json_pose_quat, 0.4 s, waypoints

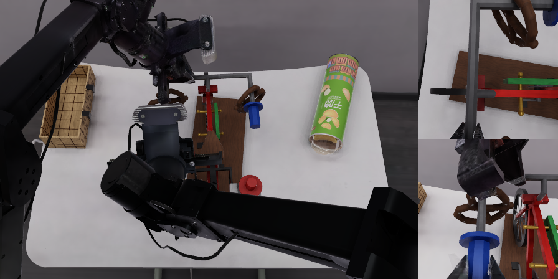R 323 71 197, 87 6 -49, 6 -100 0, 17. L 433 36 198, 4 -54 -84, -100 -6 0, 8. Camera 2 0 866, 42 0 -91, 0 -100 0
{"right": {"position": [0.323, 0.071, 0.197], "rotation": [0.018, -0.861, -0.026, -0.507], "gripper": 0.017}, "left": {"position": [0.433, 0.036, 0.198], "rotation": [0.193, 0.699, -0.657, 0.208], "gripper": 0.008}}

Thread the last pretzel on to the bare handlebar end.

{"right": {"position": [0.333, 0.071, 0.197], "rotation": [0.020, -0.861, -0.026, -0.508], "gripper": 0.000}, "left": {"rotation": [0.193, 0.699, -0.656, 0.209], "gripper": 0.000}}
